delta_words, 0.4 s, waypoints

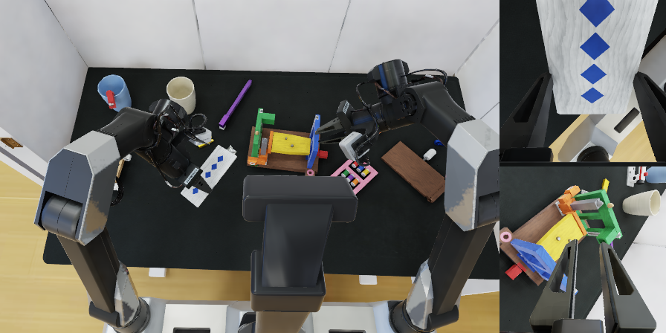R 157 725 382, -76 65 5, -53 -65 54, 22. L -128 801 298, 42 90 -12, 68 -40 -62, 69. Camera 968, -1 92 39, 100 1 0

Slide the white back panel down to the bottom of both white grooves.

R left 40 down 6 near 61 ccw 15 close 1 L right 107 down 4 away 10 tipnear 5 cw 13 tipright 17 close 40
